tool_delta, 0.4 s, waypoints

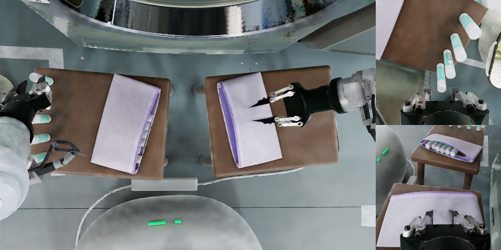R 197 667 6, -68 71 -17, -25 0 97, 30. L -273 620 71, -16 84 52, -96 0 -29, 36. Camera 956, 6 100 -3, 100 -6 0

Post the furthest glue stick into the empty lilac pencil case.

R498500502500500500499 L503502517500500500501
